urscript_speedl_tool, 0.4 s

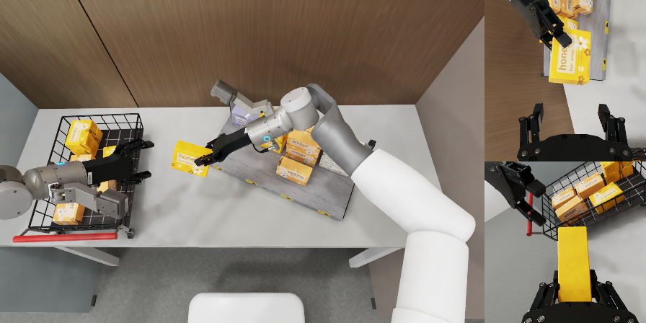R -119 630 337, -87 47 -15, 9 46 88, 34. L -235 592 310, 66 56 50, -24 79 -56, 71. Camera 879, -3 89 45, 100 3 0

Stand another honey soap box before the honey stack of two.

speedl(in_tool([-0.186, 0.178, -0.108, -0.73, -0.18, -0.21]), a=5) # right
rq_move(255) # right
speedl(in_tool([-0.192, 0.043, -0.039, 0.30, -0.37, -1.03]), a=5) # left
rq_move(0) # left
